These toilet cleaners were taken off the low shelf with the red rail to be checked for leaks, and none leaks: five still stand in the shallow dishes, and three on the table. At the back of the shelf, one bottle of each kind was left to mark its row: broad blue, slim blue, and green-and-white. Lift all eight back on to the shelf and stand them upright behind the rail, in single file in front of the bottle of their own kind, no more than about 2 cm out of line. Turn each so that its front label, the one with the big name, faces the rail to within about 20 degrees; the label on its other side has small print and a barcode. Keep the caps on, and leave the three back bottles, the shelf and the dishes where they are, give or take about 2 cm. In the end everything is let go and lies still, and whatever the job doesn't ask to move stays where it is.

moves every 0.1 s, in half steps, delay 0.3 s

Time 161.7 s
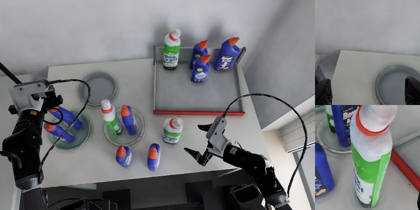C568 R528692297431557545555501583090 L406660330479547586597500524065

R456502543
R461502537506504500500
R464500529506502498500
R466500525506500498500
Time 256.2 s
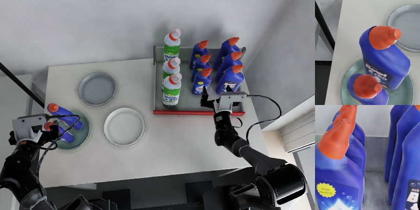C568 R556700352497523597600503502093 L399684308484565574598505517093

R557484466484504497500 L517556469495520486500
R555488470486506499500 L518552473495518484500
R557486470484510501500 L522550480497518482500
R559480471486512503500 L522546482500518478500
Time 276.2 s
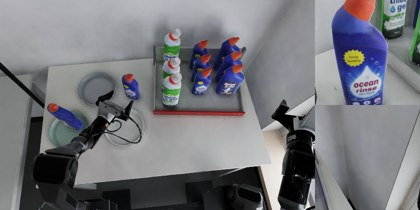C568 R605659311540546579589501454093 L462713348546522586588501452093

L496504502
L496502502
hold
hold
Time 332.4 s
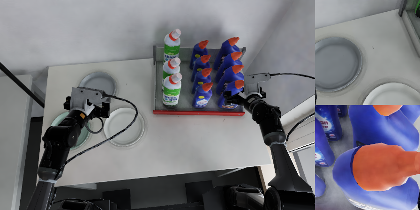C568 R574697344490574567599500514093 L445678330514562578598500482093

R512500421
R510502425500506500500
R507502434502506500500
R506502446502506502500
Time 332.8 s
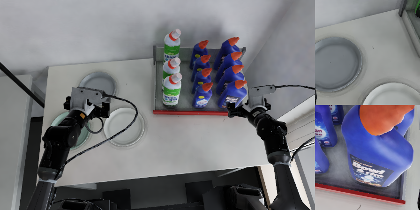C568 R576696331491574567599499514093 L445678330514562578598500482093

R510504457500506502500
R509506467
R506506476500504500500
R503506482
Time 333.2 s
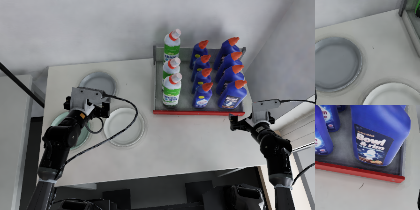C568 R576695319492573568599500512093 L445678330514562578598500482093

R503506486500506502500
R505508486498506502500
R507508489498506502500
R507508489
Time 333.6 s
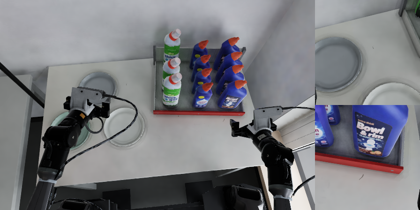C568 R577695314493573568599499511093 L445678330514562578598500482093

R509508493
R508508497
R508508503
R505508506
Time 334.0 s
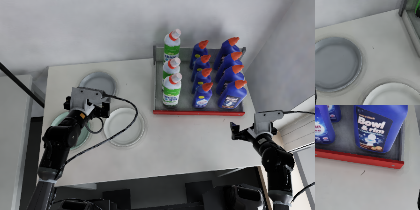C568 R576695312493573568599500510093 L445678330514562578598500482093

R505508506
R505508506
R505508506
R505504506
R504500506
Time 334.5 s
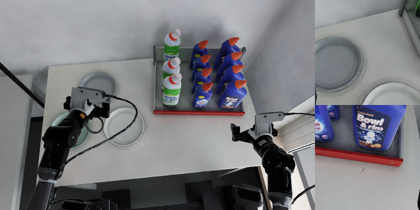C568 R577695310493573568600500509093 L445678330514562578598500482093

R502500504
hold
hold
hold
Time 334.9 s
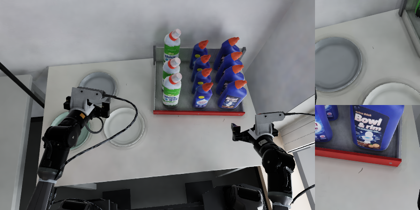C568 R577695311494573568600500509093 L445678330514562578598500482093

hold
hold
hold
hold
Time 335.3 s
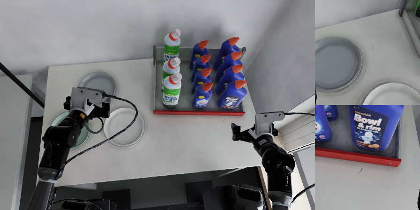C568 R578695311494573568600500509093 L445678330514562578598500482093

hold
hold
hold
hold
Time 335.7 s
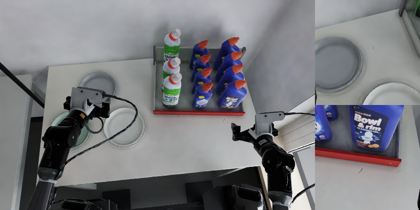C568 R578695311494573568600500509093 L445678330514562578598500482093

hold
hold
hold
hold
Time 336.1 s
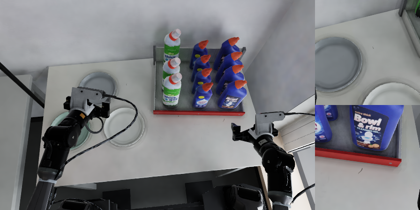C568 R578695311494573568600500509093 L445678330514562578598500482093

done
